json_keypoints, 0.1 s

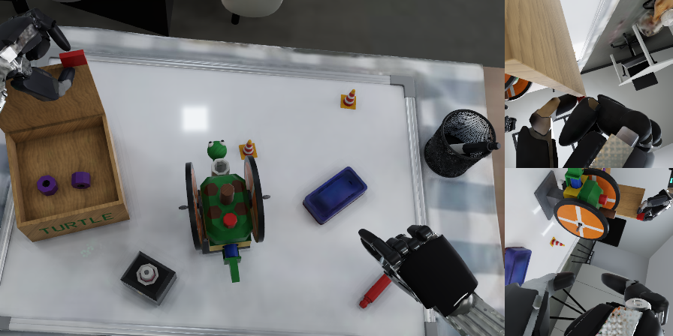R 358 -113 181, 55 79 -26, -7 35 93, 28, tips 16 20 147, -1 70 141, -6 41 89, -15 37 86, -37 37 81. L 520 301 251, 42 -75 -51, 90 29 33, 21, tips 41 22 135, 55 68 123, 45 47 85, 53 47 79, 68 35 63. Camera 133 65 881, 39 -3 -92, 12 -99 8
{"right": {"points": [291.4, -208.1, 212.5, 359.2, -121.5, 158.9, 356.0, -104.6, 203.8], "thumb": [16.2, 20.0, 147.0], "index": [-1.5, 69.9, 141.0], "middle": [-6.1, 40.5, 88.6], "ring": [-15.4, 37.3, 86.3], "little": [-36.8, 36.7, 81.1]}, "left": {"points": [469.2, 390.6, 311.3, 538.8, 306.5, 257.3, 501.5, 294.6, 243.7], "thumb": [41.0, 22.3, 134.9], "index": [55.0, 68.3, 123.0], "middle": [44.6, 46.7, 84.6], "ring": [53.3, 46.9, 79.3], "little": [67.7, 35.2, 62.5]}}

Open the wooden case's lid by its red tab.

{"right": {"points": [291.7, -208.3, 212.6, 359.7, -122.3, 157.4, 356.2, -104.1, 205.5], "thumb": [16.2, 20.5, 146.9], "index": [-1.4, 69.5, 140.9]}, "left": {"points": [500.8, 401.0, 314.6, 564.9, 313.3, 260.0, 529.2, 301.9, 250.2], "thumb": [41.0, 22.1, 134.9], "index": [55.0, 68.4, 123.1]}}
